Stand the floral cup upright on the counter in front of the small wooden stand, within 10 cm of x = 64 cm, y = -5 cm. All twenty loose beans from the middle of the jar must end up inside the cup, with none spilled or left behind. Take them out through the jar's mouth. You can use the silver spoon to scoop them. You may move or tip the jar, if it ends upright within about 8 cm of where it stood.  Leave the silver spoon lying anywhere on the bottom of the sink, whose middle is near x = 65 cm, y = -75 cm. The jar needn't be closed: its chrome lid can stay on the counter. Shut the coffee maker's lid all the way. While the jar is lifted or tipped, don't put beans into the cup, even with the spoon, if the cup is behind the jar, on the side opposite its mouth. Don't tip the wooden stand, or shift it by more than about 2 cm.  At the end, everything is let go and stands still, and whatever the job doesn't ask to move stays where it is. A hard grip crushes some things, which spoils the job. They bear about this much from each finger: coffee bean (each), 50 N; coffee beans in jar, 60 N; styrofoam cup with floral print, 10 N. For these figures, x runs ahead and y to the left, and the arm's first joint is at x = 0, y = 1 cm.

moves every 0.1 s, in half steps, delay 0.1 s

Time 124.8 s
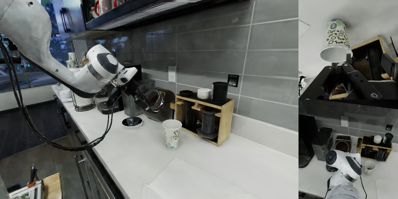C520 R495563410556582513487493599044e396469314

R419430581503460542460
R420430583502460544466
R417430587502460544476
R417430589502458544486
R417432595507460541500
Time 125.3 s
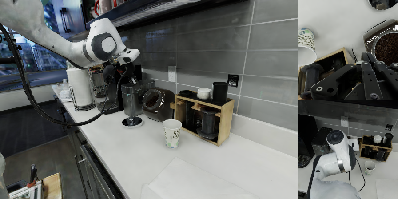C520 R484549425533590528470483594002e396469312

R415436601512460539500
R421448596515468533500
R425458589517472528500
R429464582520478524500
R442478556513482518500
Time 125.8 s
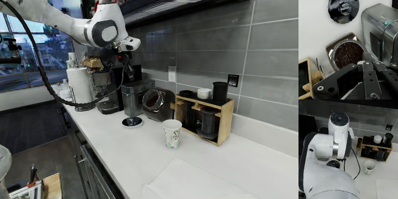C520 R472535444510589544457463583000e398469316

R443478554517484515500
R439474560520484516500
R434468571527484516500
R446476559521488512500
R445476561523488513500
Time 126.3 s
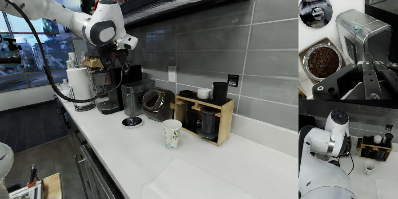C520 R464529454501583556455450574000e398469318

R442474567525488513500
R437468576529486515500
R447476562524488511500
R448476564524490509500
R447474570526490510500
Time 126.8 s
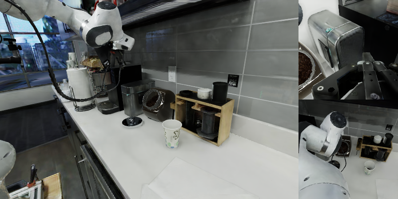C520 R456523465494573568455437563000e398469320

R440468579531490509500
R451476563523492507500
R454478566526494505500
R453474572528494504500
R447470583534494504500
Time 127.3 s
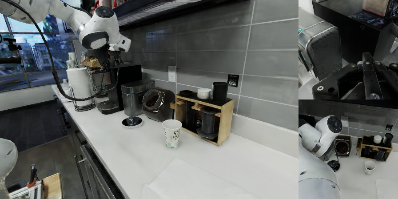C520 R450517476491561579456427552000e398470324

R457480565524496503500
R458480569525498501500
R455474577529498500500
R452470582531498500500
R458478569525498499500
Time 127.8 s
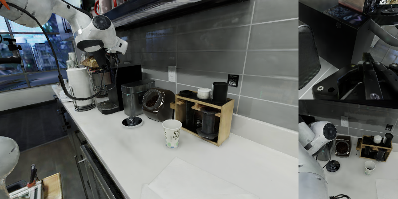C520 R444512487490546588457418538000e397471330

R464482562521498498500
R467482557521500500500
R467480551519500499500
R468482547517500499500
R470484541515498498500
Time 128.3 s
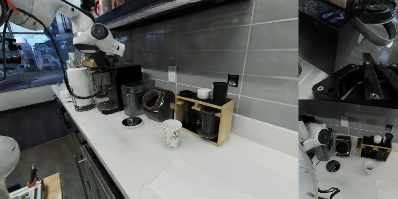C520 R440509497491534594457414527000e396472336

R471486535513498499500
R475488530513498499500
R475488528511498499500
R473488528511500499500
R473488528510500501500
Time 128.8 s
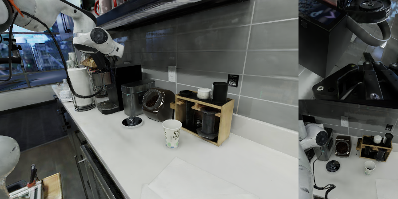C520 R439507501492528596456413522000e395474340

R475492522508498500500
R477494516
R480496513
R478494510
R479494509
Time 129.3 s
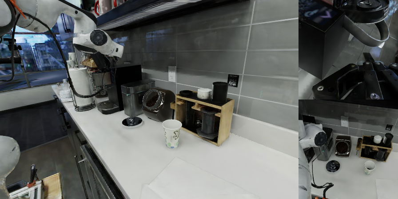C520 R438507503492526596456412520000e395474341

R479494509
R481496507
R488498507
R495500503
hold
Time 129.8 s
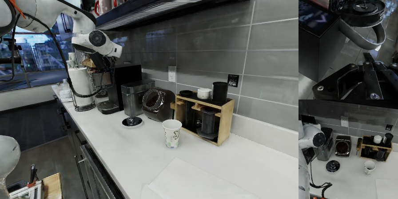C520 R435506504491524597456412518000e394474342

hold
hold
hold
hold
hold
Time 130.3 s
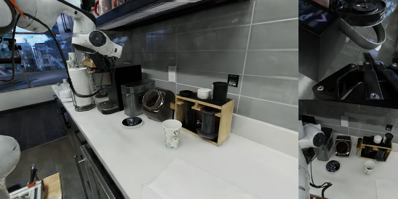C520 R436506504491524597456412518000e394475342

hold
R509502527
R522506556
R524508561
R531514580
R537516589
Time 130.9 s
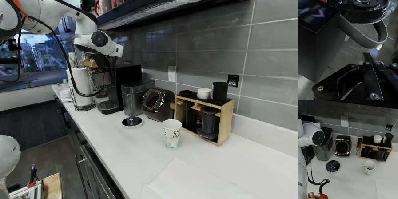C520 R437506509491524597455413518000e394477347

R536512579
R534512586
R530512592
R524508577
R518512584
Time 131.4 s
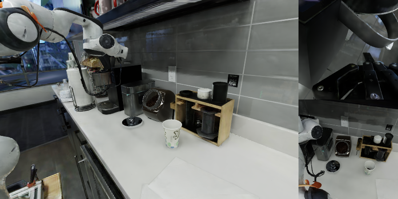C520 R441508524491524597455413518000e395486361

R512514591
R510510574
R503510576
R500510579
R489502568
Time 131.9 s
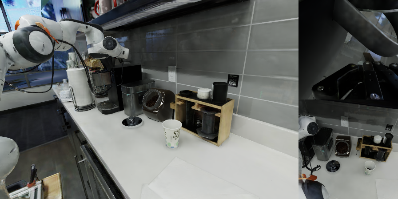C520 R440510537491524597455413518000e396495372

R480498557
R462488525
R440480500
R422482474
R407480455
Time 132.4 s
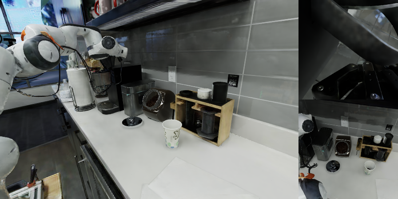C520 R436507542493522597455412517000e395500376

R417492456495498505500
R414500442493496502500
R418506431493498502500
R438512439493498502500
R434516431493498502500
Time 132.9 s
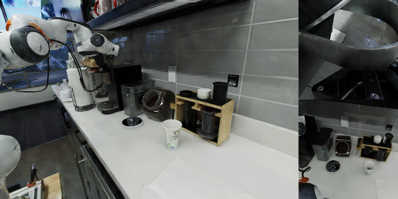C520 R423503536493522597455412517000e390492369

R434520425495498503500
R446520435495498503500
R446524435495498503500
R451526438495498503500
R456526444
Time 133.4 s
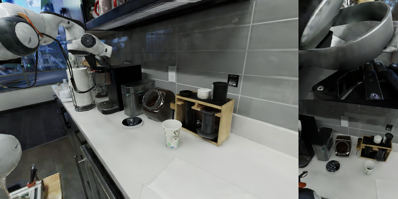C520 R415505530492522597456412517000e388486363

R461526447
R466526451
R469524456
R469528462494498500500
R466532465494498500500
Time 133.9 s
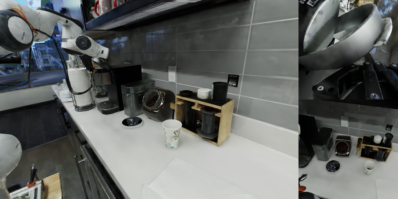C520 R412506525492522597456412516000e388483358

R464536467494498500500
R459538468493496502500
R457542467493496502500
R455544468491496502500
R456544473491496502500
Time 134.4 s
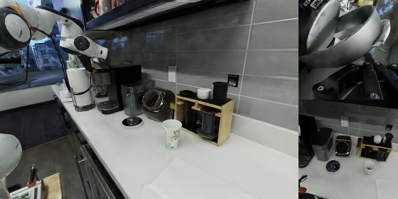C520 R411507522493521597456412516000e388482356

R458538478493496502500
R466530482493496502500
R471532484493496502500
R473532484494496500500
R473532484494496500500
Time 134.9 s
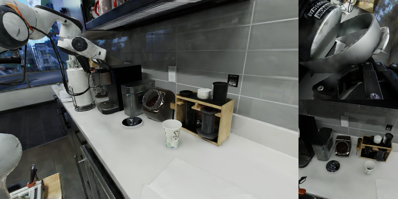C520 R409507521493522597456412517000e387481355

R473532484494496500500
R473532484493496502500
R493512467493496502500
R510492451493496502500
R526476430493496502500
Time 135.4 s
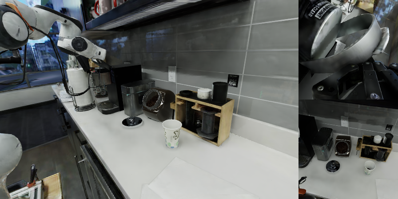C520 R409508521493522597456412517000e388480354

R542456416495496503500
R547454407497496503540
R540462410497496503540
R530476417496494505540
R512492437496494505540
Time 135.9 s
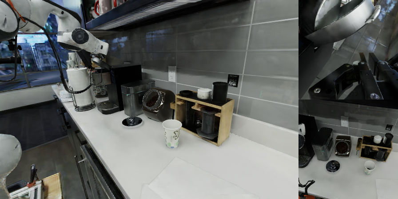C520 R418500511495523597455413518017e390476345

R505498445495492505540
R503502451495494503540
R505502454495494503540
R506502456497494503537
R506500458497494503527
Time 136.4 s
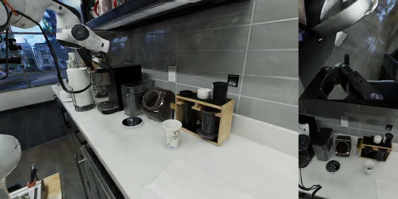C520 R421498504494524597455413519065e392473339

R505500460497494503518
R503500461497494503509
R502498463497494503500
R501500467497494503500
R498500470497494503500
